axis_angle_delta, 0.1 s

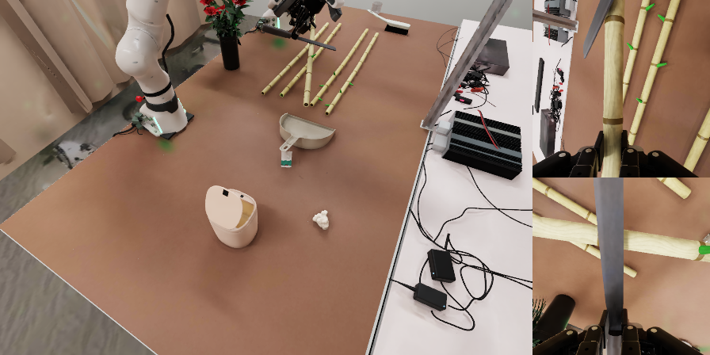R 361 -72 272, -45 -14 -88, 51 -85 -13, 17. L 368 98 237, 70 15 -70, -67 -23 -71, 20. Camera 817 -1084 770, -32 52 -79, 87 49 -3

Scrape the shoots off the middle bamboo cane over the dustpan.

right position: 0.9 -4.2 -0.6; rotation: -0.31 -0.62 0.72 2.7; gripper: 0.0
left rotation: 0.55 0.44 -0.71 0.1; gripper: 0.0
